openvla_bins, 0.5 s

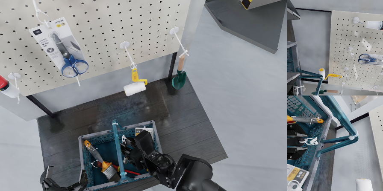R -70 183 807, -67 -25 70, 71 -51 49, 23. L -250 225 709, 10 -92 37, 99 5 -13, 107. Camera 959, 0 -41 -91

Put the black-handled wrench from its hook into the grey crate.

122 129 138 126 139 122 0 128 128 128 128 128 128 255
